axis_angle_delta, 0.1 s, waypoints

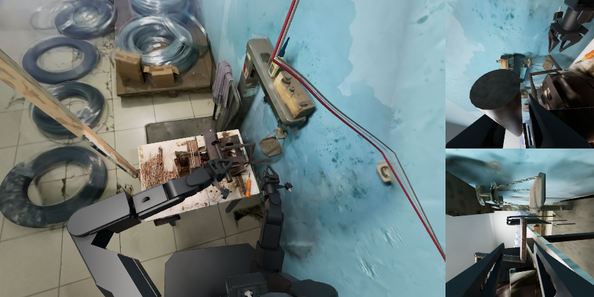R 616 -254 91, 98 -10 -15, -15 -2 -99, 49. L 582 -28 280, 47 -87 -12, -13 6 -99, 31. Base. Camera 298 115 982, 44 -16 -88, -10 -99 12

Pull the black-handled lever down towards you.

right position: 0.0 -0.1 0.1; rotation: -0.72 -0.69 -0.10 0.2; gripper: 4.9
left position: -0.1 0.0 -0.7; rotation: 0.61 -0.68 -0.41 0.8; gripper: 3.1
base: 0.0 0.0 0.0
